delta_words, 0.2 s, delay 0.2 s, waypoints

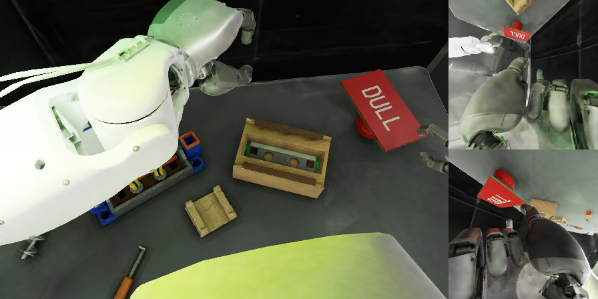R 409 647 331, -32 74 60, 25 67 -69, 36, tips -49 -71 200, -47 -117 199, -25 -78 96, -5 -80 91, 14 -87 81. L 28 387 339, 40 82 41, -2 -44 90, 30, tips -47 75 196, -46 113 196, -26 76 99, -5 79 94, 13 84 83. Camera 784, 0 90 44, 100 0 0

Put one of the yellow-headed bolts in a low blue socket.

R right 0 tipaway 0 open 1t500499500i500501500 L right 30 down 95 near 18 tipnear 15 cw 1 tipleft 3 open 3t500500500i500500500r500500500
